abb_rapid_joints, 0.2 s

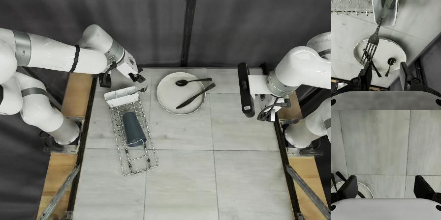R joints 0 -39 0 40 -4 79 0, 20 -264 287, 4 -4 -100, -100 0 -4, 89. L joints 27 -23 7 24 -27 24 -140, 214 190 189, 4 -47 -88, 96 28 -10, 49. Camera -310 73 984, 41 0 -91, 1 -100 0
T_ROB_R: MoveAbsJ [-0.2,-38.9,0.0,39.7,-3.7,78.7,0.1], vmax, fine, tool0;
T_ROB_R: g_MoveTo 88.8;
T_ROB_L: MoveAbsJ [27.1,-23.5,6.8,23.9,-27.5,24.4,-140.1], vmax, fine, tool0;
T_ROB_L: g_MoveTo 48.8;

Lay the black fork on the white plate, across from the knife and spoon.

T_ROB_L: MoveAbsJ [25.1,-29.8,6.7,19.3,-23.1,25.5,-129.7], vmax, fine, tool0;
T_ROB_L: g_MoveTo 49.2;
